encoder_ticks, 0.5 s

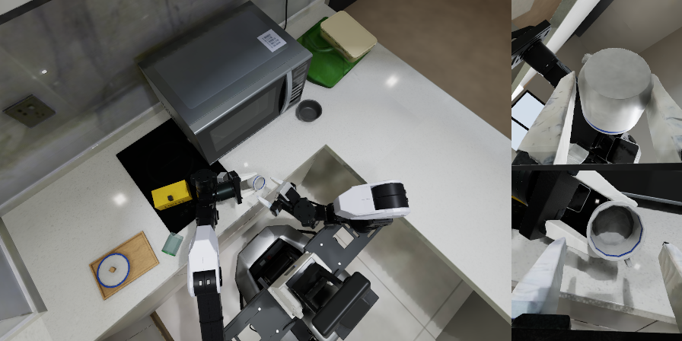R joints 51 111 -16 -74 -39 15, 307 -107 142, 95 17 -27, 17 -99 -1, 75. L joints -35 149 -99 -22 -72 -108, 359 -96 118, -31 -93 -20, 59 -36 72, 52. Camera 164 69 926, 26 -23 -94, -66 -75 0
2628,3316,1868,1204,1599,2215,75,1651,3742,917,1793,1230,823,52

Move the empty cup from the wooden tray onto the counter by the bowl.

2609,3340,1853,1186,1617,2207,76,1649,3742,913,1791,1228,823,11
